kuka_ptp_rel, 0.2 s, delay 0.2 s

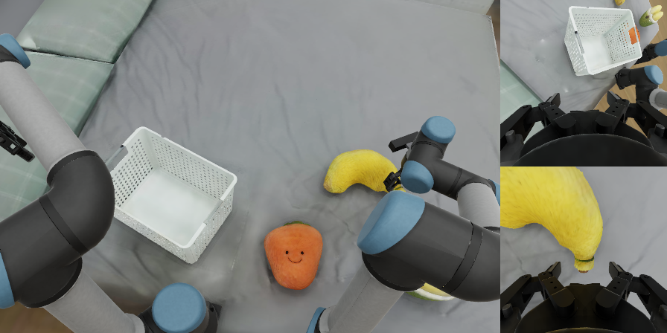R joints -194 -73 110 -128 -90 -52, 553 -247 92, 1 0 -100, 62 -78 0, 85. L joints -123 -72 67 -62 -105 90, 224 724 345, 0 -46 -89, -50 -77 40, 85. Camera -150 36 1180, 50 14 -86, 28 -96 0

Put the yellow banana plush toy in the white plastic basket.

R: PTP_REL {A1 -0.02, A2 0.58, A3 0.24, A4 -0.82, A5 0.00, A6 -0.02}
